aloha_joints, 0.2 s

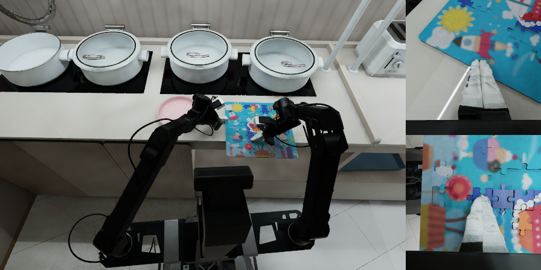R joints 2 123 -82 41 41 -81, 364 -206 19, 4 66 -75, 100 -8 -1, 0. L joints -36 152 -119 -1 -27 17, 489 -102 14, 36 -79 -50, -91 -41 -1, 0. Camera -113 44 809, 54 -4 -84, -6 -100 0
[-0.628, 2.645, -2.070, -0.012, -0.465, 0.292, 0.00, 0.030, 2.151, -1.423, 0.721, 0.720, -1.405, 0.00]

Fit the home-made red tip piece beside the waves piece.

[-0.628, 2.645, -2.070, -0.012, -0.465, 0.292, 0.00, -0.011, 2.090, -1.387, 0.682, 0.724, -1.337, 0.33]
